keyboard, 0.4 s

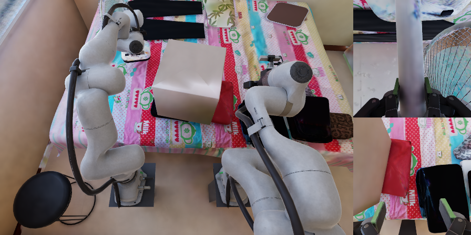R 387 743 546, 2 88 48, 100 -2 -1, 91. L -262 847 1063, -18 42 89, -98 -2 -18, 42. Camera 1133, 1 89 45, 100 -1 0

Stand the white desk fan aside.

L> d25 f12 w17 e2 x40
